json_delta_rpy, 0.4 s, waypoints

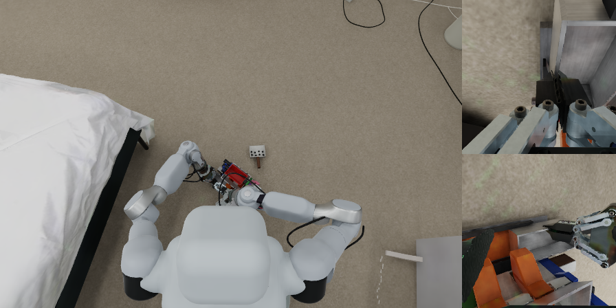R 322 45 156, 25 44 -86, 59 64 50, 100. L 394 71 41, -31 -39 -87, 78 -63 0, 3. Camera 43 -14 1495, 34 0 -94, 1 -100 0

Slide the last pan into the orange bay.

{"right": {"position": {"x": -0.2, "y": 0.0, "z": -0.1}, "grip": 1.00}, "left": {"position": {"x": -5.4, "y": -6.3, "z": -0.4}, "grip": 0.00}}
